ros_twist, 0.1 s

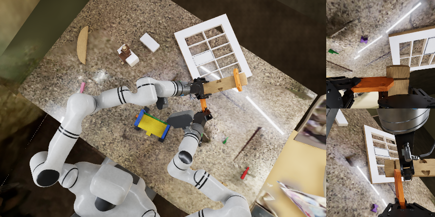R 467 -167 206, 69 -5 -72, 52 -65 55, 10. L 554 -130 215, 48 -58 -66, 78 62 2, 50. Camera 292 -54 1163, 10 5 -99, 48 -88 1

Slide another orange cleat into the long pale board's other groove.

right_twist: {linear: {x: 0.010, y: 0.011, z: -0.001}, angular: {x: 0.00, y: 0.00, z: 0.00}}
right_gripper: {position: 0.007}
left_twist: {linear: {x: 0.000, y: 0.000, z: 0.000}, angular: {x: 0.00, y: 0.00, z: 0.00}}
left_gripper: {position: 0.008}
